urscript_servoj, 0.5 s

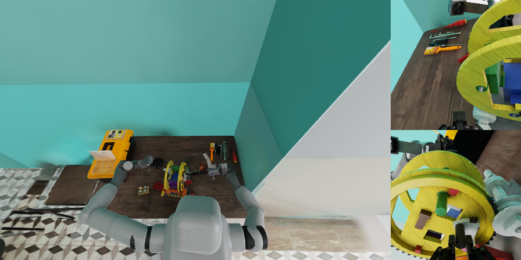R joints 31 26 -41 -77 68 54 47, 396 55 137, -11 99 -12, 45 -6 -89, 15. L joints -73 71 94 -79 -54 -26 -54, 476 239 178, 28 -87 -40, -94 -16 -31, 0. Camera -48 -1 1192, 64 1 -77, 0 -100 -1
servoj([0.5417, 0.4566, -0.7152, -1.3377, 1.1842, 0.9413, 0.8162]) # right
rq_move(202) # right
servoj([-1.2732, 1.2335, 1.6439, -1.3774, -0.9510, -0.4620, -0.9413]) # left
rq_move(255) # left

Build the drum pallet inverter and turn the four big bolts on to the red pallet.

servoj([0.5417, 0.4578, -0.7152, -1.3430, 1.1826, 0.9392, 0.8129]) # right
rq_move(149) # right
servoj([-1.2782, 1.2358, 1.6416, -1.3811, -0.9499, -0.4551, -0.9405]) # left
